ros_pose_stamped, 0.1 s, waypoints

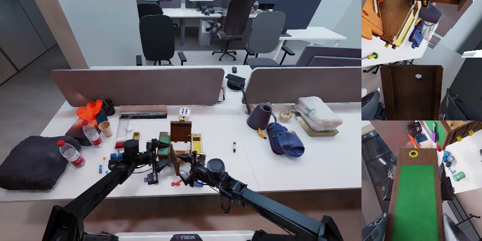R 274 30 257, 53 82 -22, -45 5 -89, 66. L 344 69 225, 35 -91 -23, 45 -5 89, 83. Camera -57 29 865, 69 -2 -72, -2 -100 1
right_pose: {position: {x: 0.2744, y: 0.0302, z: 0.2573}, orientation: {x: -0.689, y: 0.371, z: -0.049, w: 0.621}}
right_gripper: {position: 0.0658}
left_pose: {position: {x: 0.3444, y: 0.0687, z: 0.2247}, orientation: {x: 0.724, y: 0.298, z: -0.015, w: 0.622}}
left_gripper: {position: 0.0827}

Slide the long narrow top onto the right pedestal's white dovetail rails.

right_pose: {position: {x: 0.2795, y: 0.0175, z: 0.2538}, orientation: {x: -0.690, y: 0.370, z: -0.054, w: 0.620}}
right_gripper: {position: 0.0513}
left_pose: {position: {x: 0.3373, y: 0.0870, z: 0.2292}, orientation: {x: 0.723, y: 0.299, z: -0.012, w: 0.623}}
left_gripper: {position: 0.0831}
